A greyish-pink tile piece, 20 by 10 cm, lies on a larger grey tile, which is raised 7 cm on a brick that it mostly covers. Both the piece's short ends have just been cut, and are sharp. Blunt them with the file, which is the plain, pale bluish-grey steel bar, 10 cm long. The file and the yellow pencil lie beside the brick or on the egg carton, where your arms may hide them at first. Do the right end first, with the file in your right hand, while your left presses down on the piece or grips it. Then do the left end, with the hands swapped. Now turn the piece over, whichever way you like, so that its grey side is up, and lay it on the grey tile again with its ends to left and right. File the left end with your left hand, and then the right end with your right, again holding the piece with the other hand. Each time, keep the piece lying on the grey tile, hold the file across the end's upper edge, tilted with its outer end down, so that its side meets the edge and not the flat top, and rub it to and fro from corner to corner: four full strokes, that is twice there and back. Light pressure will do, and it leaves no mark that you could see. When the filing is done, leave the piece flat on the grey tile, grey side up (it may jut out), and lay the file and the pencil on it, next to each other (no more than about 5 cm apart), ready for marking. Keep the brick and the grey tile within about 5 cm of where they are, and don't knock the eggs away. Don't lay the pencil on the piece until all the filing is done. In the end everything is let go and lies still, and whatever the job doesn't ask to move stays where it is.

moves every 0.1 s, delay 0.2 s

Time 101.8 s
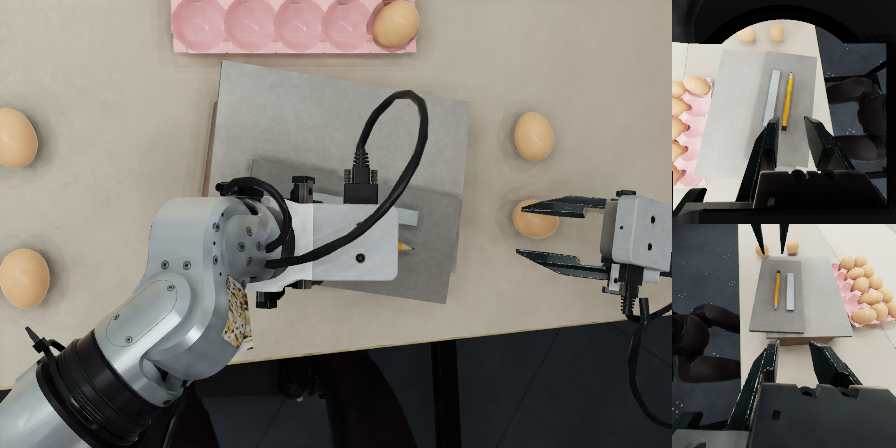C573 R587643250427567511517502599033e624613197 L542643249567574495494499400029e487611213

L494492499500499496500
L494492499500499496500
L493493499500498496500
L493493500500498497500
L497494500
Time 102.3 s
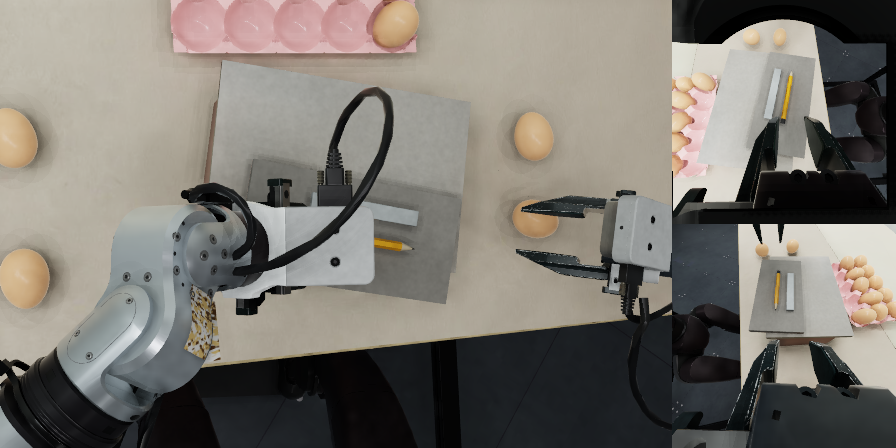C573 R587643250427567511517502599033e624613197 L539641248570572497497499400029e484611211

L500495500
L500495500
L500495499
L500496500
L500497500
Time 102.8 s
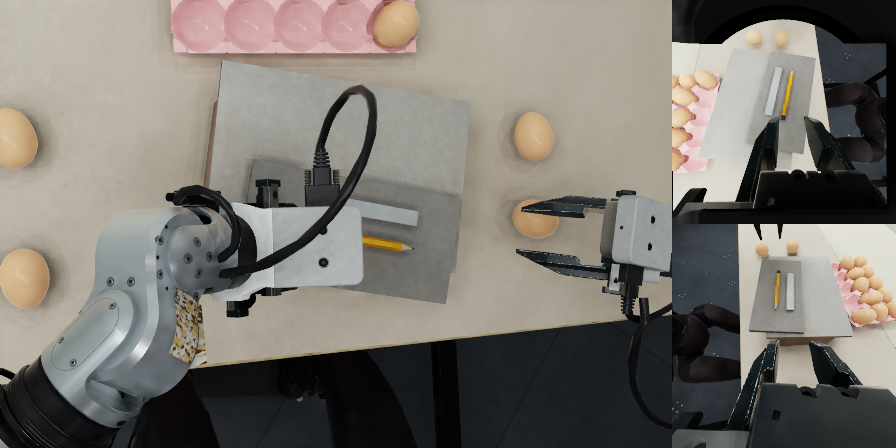C573 R587643250427567511517502599033e624613197 L538640248571571498498499400029e483611210

L500498500
hold
hold
hold
hold
